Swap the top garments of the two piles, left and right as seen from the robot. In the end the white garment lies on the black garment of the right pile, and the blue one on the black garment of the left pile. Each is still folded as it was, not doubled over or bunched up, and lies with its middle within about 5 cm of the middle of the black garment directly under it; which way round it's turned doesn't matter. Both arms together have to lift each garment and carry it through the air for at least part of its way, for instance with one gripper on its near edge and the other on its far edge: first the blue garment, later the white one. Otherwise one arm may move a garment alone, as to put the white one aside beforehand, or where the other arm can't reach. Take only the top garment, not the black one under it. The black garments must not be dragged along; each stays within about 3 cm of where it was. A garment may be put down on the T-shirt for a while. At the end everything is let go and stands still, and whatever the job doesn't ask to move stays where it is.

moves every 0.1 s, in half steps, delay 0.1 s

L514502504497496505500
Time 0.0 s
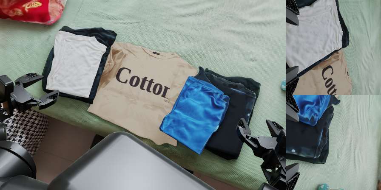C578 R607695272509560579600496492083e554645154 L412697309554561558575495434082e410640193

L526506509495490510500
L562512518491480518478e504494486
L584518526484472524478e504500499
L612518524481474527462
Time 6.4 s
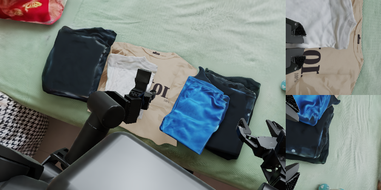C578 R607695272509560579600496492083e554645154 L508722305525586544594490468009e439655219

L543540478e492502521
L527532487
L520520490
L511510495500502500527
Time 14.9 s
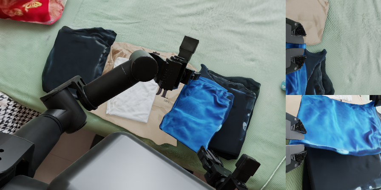C578 R560703242496582557587531462010e556622131 L550701320547583529582471450009e444644270

R440472535502490506491e523524520 L411486532501490504492e431494509
R431476540502488506491 L398488536501490504492e421492508
R418484546501486510491 L385498540502490506492
R421494548501486510491 L385502542502488506492
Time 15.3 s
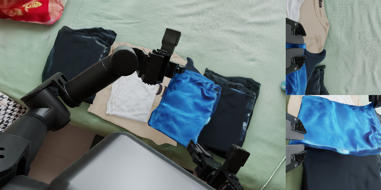C578 R546698249487582556588535469010e558629136 L532698327544584533585473455009e431643271

R419500550503486510491e508552552 L383504542502486506492
R417502549503488510491e508548554 L383504540502488506492
R415500549501488510491 L380506539500488506492
R415498549501486510491 L380506539500488506492e437488480
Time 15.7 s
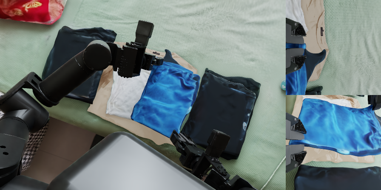C578 R530698259477580555588542477010e558639147 L509698335538585537590476463009e417641269

R415498551501486510491 L381504541501488504492e440488477
R415500551501486510491 L382504539501486504492
R413500550501486510491e505536570 L380504539502486506492
R415500549500486508491e512532572 L382504539502488506492
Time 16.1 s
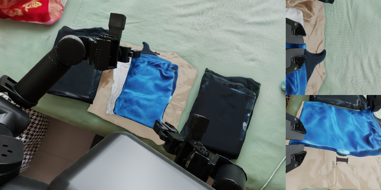C578 R513698269466578553587548486010e554648161 L486698343533585541593479470009e404637265

R415500549502486508491 L382504537499488504492
R413498550501486510491 L380504537499486504492
R411498551501486510491 L380504537500486506492
R413498552500486508491e506518582 L382504537502488506492
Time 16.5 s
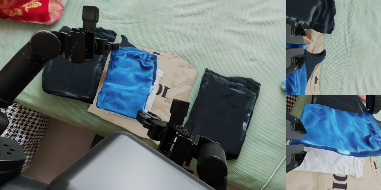C578 R499698277458575550585552493010e553653174 L466698350528586543595481477009e395631263

R412498552501486510491e514514586 L381504535502488506492e466476485
R413502552502486508491 L379506535500486506492e473478487
R412500552500486508491 L378506533499486504492
R410496553501486510491e490500589 L378504533499488504492
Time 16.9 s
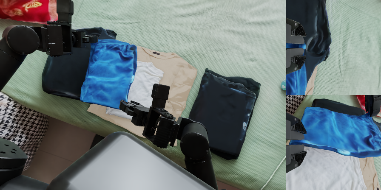C578 R482698288448572546582558501010e552656190 L444698358522586546597483485009e388625262

R413500552501486510491e498494589 L382504532500488506492
R417508551502486508491 L386508531500488506492
R422522547502488506491 L396516528499490504492
R429534541500490506491 L405520525499490504492
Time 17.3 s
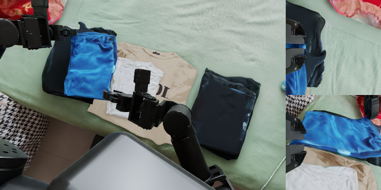C578 R465699298439568542577563510010e549655207 L421699365516586548599486493009e384620262

R444552534499492504491e516478579 L422530520499490504492e506506506
R453566529501492504491 L434538516499492503492e513512507
R468572518500492500491 L455542510
R475566514499494498491 L464542507499496503492
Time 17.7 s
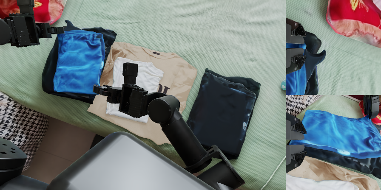C578 R453711306433564538573567513010e550650223 L405706370511586549599488498009e386620264

R486552509 L478538505
R497546503 L491534499
R497530499 L495526497
R499518498 L495520497
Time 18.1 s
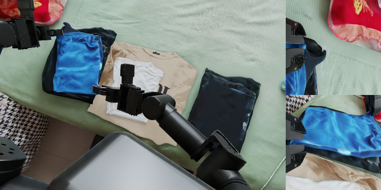C578 R451719307433564537573567514010e551646231 L403712371510586550599488500009e388622265

R499508498502498499526 L495510497500500500527
R497504499502498499526 L495504497500500500527
R500502500502500499522 L496506493498500501522
R502498506502500499510 L498510488496500501509
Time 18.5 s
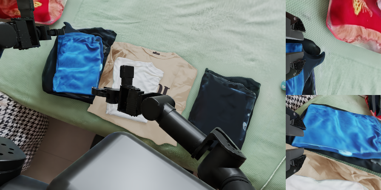C578 R450721306433565537573567515029e552645232 L402712372510585551599488500029e388622265

R500498506 L498510488
R500498506 L501510489
R499496504 L500506494
R499496504 L501504496
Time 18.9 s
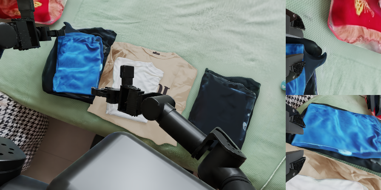C578 R451721307433565537573567516035e552645233 L402713371510586550599489500034e388622265

hold
hold
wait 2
R500488500 L500492500
R500476500 L500482500
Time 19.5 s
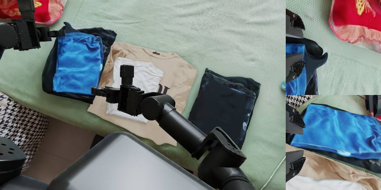C578 R450720307433564537573567516035e552645233 L402713370510586549599489500034e388622265

R507456502499502498500 L504462492
R516442504 L508450485502502499500
R540448508500508494500 L528462454502506499500
R564466512500514487500 L542476424501508502500
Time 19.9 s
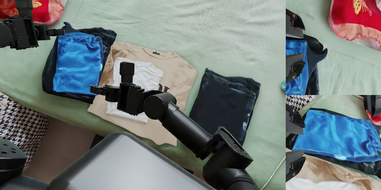C578 R453712307436566538575565514035e557645232 L405706368511586550599488499034e384620261

R580482509500516485500 L559492398498510501500
R582490508500516485500e552496484 L560498389498512501500
R589494510499518484500e550494487 L563500384500512500500e478506417
R589492510500516481500 L565498384500510500500e488512414
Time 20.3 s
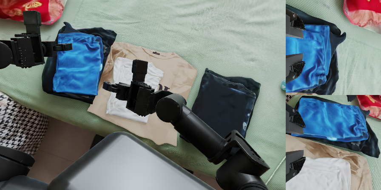C578 R470709309449573545583556504035e566645228 L417703348514586549599489492034e377618247

R587490511501516483500 L565498386500510500500
R590492512501518483500 L566496388500510500500
R591494510499518482500 L566496388500510500500
R589494510499518484500 L568496387500512500500
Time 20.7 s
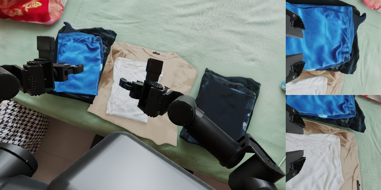C578 R491708312468580550591541492035e574644225 L433703322518586548598489484034e375619229

R587498511499516484500 L565504392500512500500
R586504509499516484500 L564512394499510498500
R580512509500516485500 L562530397497508499500e518514438
R576520510500516485500e507506481 L558546403498508501500e525518444
